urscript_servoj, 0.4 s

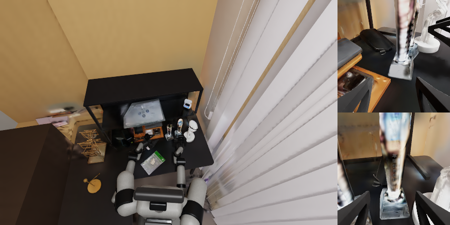R joints 26 -2 -11 -121 -13 14 -1, 536 -113 118, 99 5 -11, 5 -100 0, 56. L joints 18 20 0 -115 7 8 -46, 507 92 103, 66 -74 -14, -75 -66 -1, 55. Camera -92 -29 1199, 63 2 -78, 5 -100 2
servoj([0.4620, -0.0385, -0.1931, -2.1060, -0.2315, 0.2459, -0.0094]) # right
rq_move(95) # right
servoj([0.3064, 0.3467, 0.0059, -2.0111, 0.1278, 0.1325, -0.7943]) # left
rq_move(99) # left

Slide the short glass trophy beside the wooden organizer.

servoj([0.5354, -0.0108, -0.2174, -2.2084, -0.2498, 0.2932, 0.0013]) # right
rq_move(94) # right
rq_move(95) # left
